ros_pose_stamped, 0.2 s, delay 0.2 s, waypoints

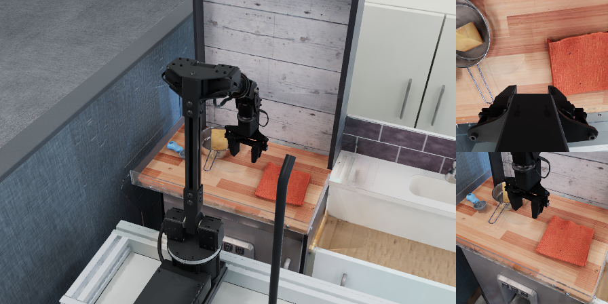R 289 24 78, 1 1 -100, -9 -100 -1, 40. Camera -516 -294 767, 72 32 -62, 40 -92 -1
pose: {position: {x: 0.2893, y: 0.0241, z: 0.0777}, orientation: {x: -0.999, y: 0.046, z: -0.006, w: 0.003}}
gripper: {position: 0.0402}

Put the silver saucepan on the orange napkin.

pose: {position: {x: 0.2996, y: 0.0865, z: 0.0709}, orientation: {x: -0.998, y: -0.059, z: -0.009, w: 0.005}}
